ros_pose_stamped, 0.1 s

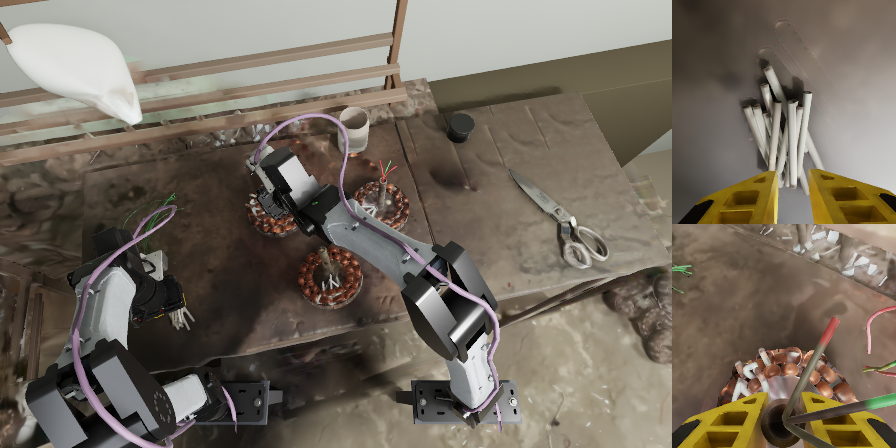R 414 147 140, 54 52 -66, 69 -73 0, 16. L 186 354 50, 0 0 -100, 36 -93 0, 16. Camera 19 3 867, 39 0 -92, 0 -100 -1
right_pose: {position: {x: 0.4141, y: 0.1466, z: 0.1398}, orientation: {x: -0.848, y: -0.337, z: -0.380, w: 0.153}}
right_gripper: {position: 0.0163}
left_pose: {position: {x: 0.1856, y: 0.3541, z: 0.0498}, orientation: {x: -0.983, y: -0.184, z: -0.002, w: 0.001}}
left_gripper: {position: 0.0159}

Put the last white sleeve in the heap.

right_pose: {position: {x: 0.4244, y: 0.1565, z: 0.1447}, orientation: {x: -0.829, y: -0.329, z: -0.419, w: 0.168}}
right_gripper: {position: 0.0000}
left_pose: {position: {x: 0.1892, y: 0.3473, z: 0.0855}, orientation: {x: -0.983, y: -0.184, z: 0.002, w: -0.001}}
left_gripper: {position: 0.0258}
